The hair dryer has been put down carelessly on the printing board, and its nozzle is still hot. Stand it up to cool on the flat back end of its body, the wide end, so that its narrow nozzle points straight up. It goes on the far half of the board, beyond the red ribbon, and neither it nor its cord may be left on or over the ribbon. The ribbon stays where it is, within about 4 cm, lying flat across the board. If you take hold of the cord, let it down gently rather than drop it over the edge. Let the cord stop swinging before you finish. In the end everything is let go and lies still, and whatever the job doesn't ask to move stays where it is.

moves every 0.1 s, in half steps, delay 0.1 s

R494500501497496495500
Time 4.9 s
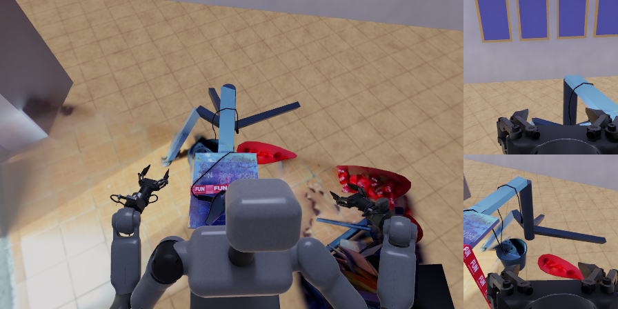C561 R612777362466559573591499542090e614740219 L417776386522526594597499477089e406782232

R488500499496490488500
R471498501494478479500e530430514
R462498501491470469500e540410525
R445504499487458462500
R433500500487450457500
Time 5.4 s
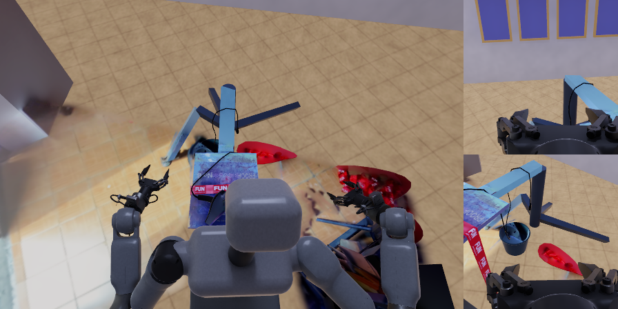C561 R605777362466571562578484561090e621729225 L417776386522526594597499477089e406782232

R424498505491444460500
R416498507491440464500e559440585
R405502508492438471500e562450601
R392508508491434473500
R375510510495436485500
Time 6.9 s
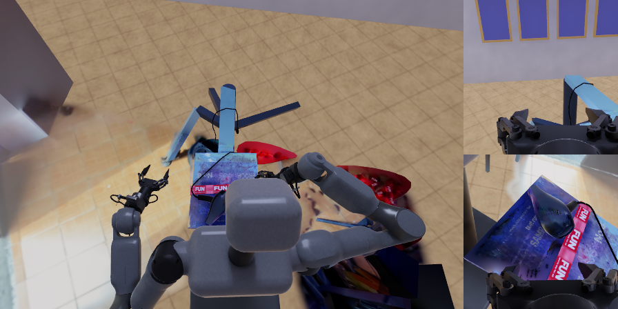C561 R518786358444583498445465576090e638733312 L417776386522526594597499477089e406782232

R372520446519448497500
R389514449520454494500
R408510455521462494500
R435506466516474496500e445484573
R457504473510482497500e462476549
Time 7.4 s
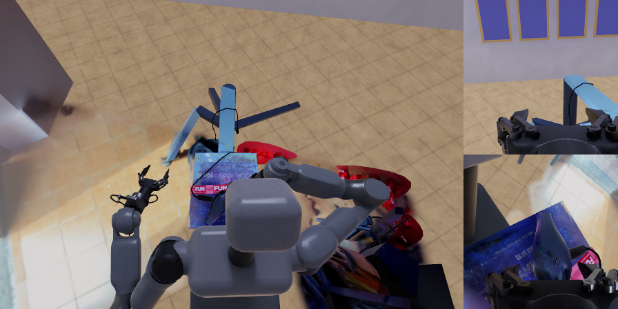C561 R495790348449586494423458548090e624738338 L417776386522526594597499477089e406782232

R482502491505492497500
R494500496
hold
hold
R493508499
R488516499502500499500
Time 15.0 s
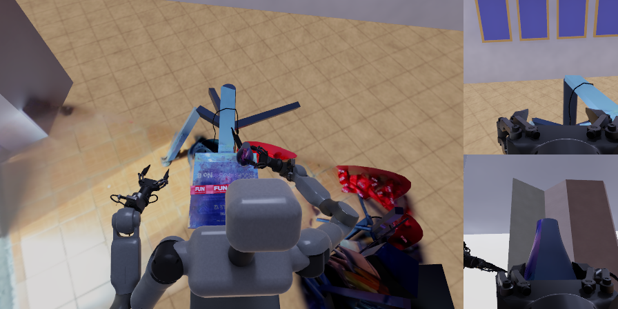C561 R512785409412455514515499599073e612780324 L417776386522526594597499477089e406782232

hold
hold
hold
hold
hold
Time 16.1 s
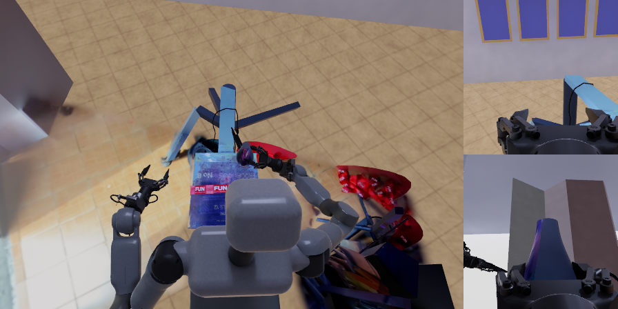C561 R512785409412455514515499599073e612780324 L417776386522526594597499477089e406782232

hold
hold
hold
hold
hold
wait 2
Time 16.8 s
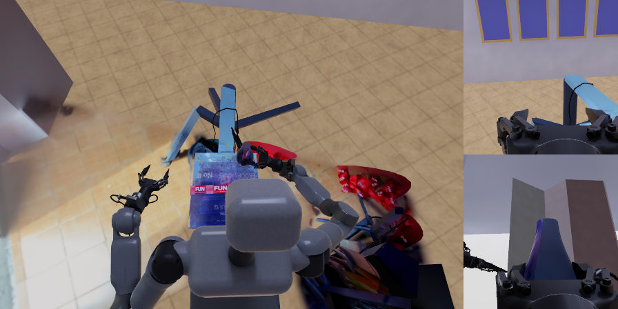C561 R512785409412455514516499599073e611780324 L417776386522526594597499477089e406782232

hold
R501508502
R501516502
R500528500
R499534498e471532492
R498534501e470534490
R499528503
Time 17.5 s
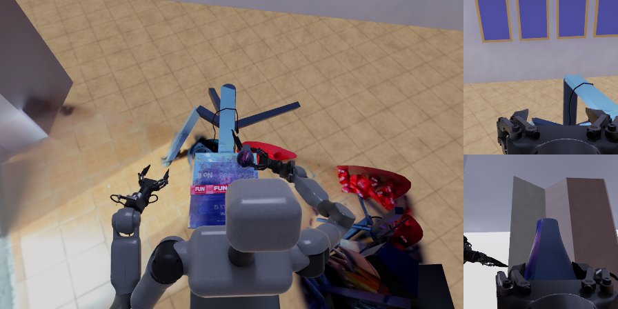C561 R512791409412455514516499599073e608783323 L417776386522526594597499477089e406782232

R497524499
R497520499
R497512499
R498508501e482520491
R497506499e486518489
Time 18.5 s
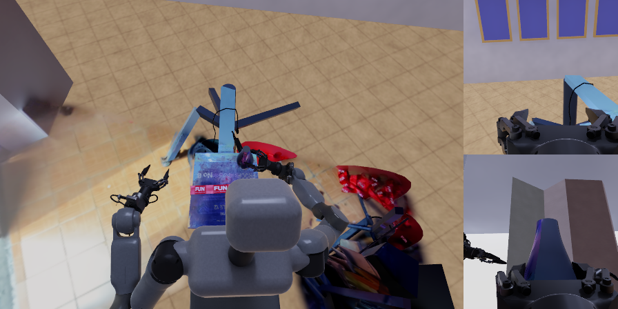C561 R512795410412455514516499599073e604788322 L417776386522526594597499477089e406782232

R499504498
R499504498
R499504498
R499504498
R499502498500500500518
R499500498500500500518
R508500498499502498515
R519498497499504494505
R541494493498508487500
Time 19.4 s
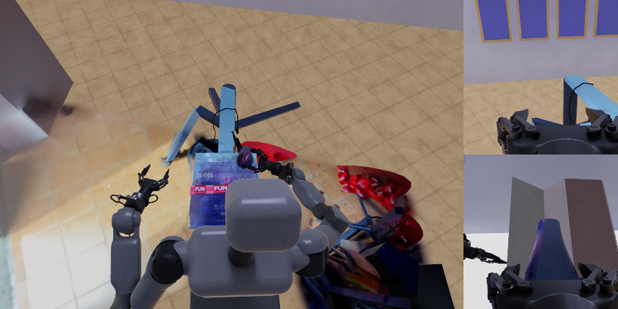C561 R513795409411456515517499599089e608786319 L417776386522526594597499477089e406782232

R559490488495512482500e570468444
R575486480493514477500e589450428
R584476475494516476500
R577476470497514477500
R566478471496512479500
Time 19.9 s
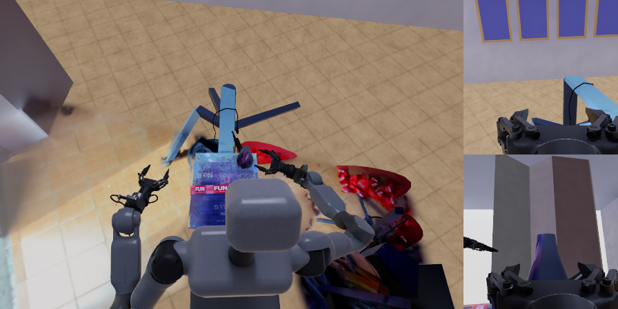C561 R529790406408474528529500596089e624775306 L417776386522526594597499477089e406782232

R546486476497506486500
R529490483497504490500
R514494493e511488481
R507496496e501502488
hold
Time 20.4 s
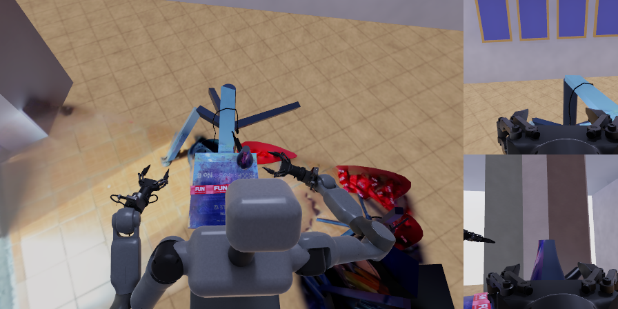C561 R536788402407482532533499594089e633765299 L417776386522526594597499477089e406782232

hold
hold
hold
hold
hold
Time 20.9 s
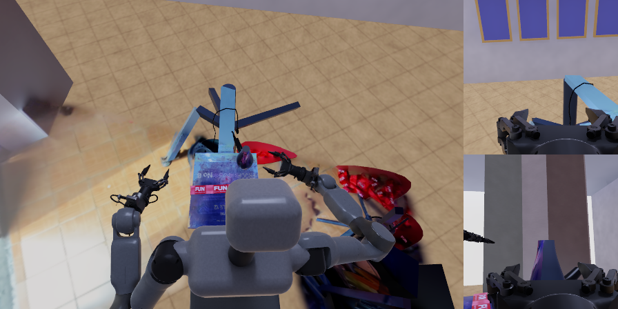C561 R536788402407481532533499594089e633765298 L417776386522526594597499477089e406782232

hold
hold
hold
hold
hold
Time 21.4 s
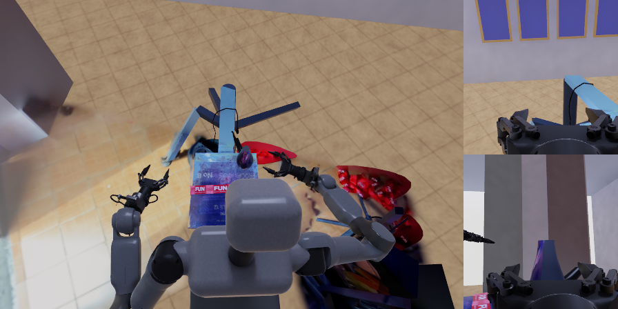C561 R536788402407481532533499594089e633765298 L417776386522526594597499477089e406782232

hold
hold
hold
hold
hold
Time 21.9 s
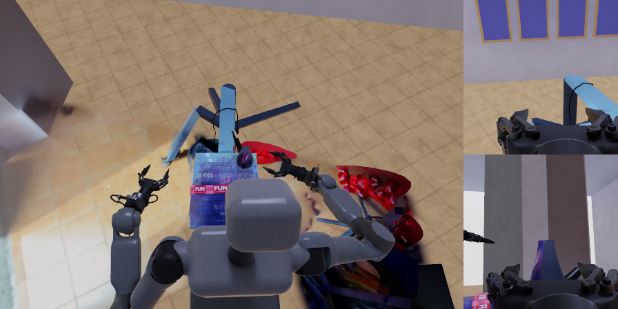C561 R536788402407481532533499594089e633765298 L417776386522526594597499477089e406782232

done
